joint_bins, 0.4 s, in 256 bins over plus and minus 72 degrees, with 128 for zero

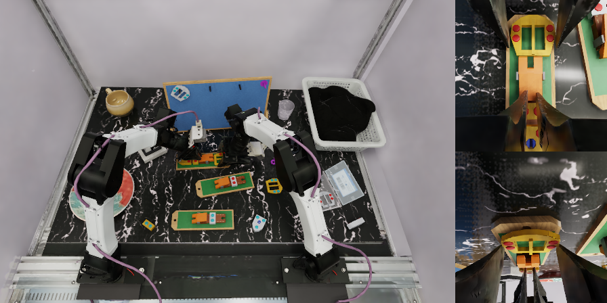R joints 27 135 106 -57 -14 114, 395 -19 25, -3 25 -97, -100 -7 1, 60. L joints -18 120 78 -22 49 56, 392 65 43, 4 -81 -59, -100 -6 1, 7. Camera -124 -21 889, 54 -2 -84, 0 -100 2

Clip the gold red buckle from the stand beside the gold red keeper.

128 128 128 128 128 128 148 128 128 128 128 128 128 22
